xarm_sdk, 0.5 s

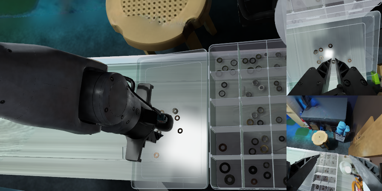R 454 -191 297, 54 11 -83, 15 -99 -4, 82. L 323 59 22, 2 -16 -99, -100 9 -3, 9. Camera 152 -187 866, 27 31 -91, 9 -95 -29
right.set_servo_cartesian([453.5, -190.9, 296.6, -177.4, -33.6, 7.0])
right.set_gripper_position(843)
left.set_servo_cartesian([323.4, 59.1, 21.6, -178.3, -9.1, -95.2])
left.set_gripper_position(93)

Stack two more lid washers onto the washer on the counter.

left.set_servo_cartesian([329.1, 75.9, 39.2, -178.8, -7.6, -94.8])
left.set_gripper_position(36)
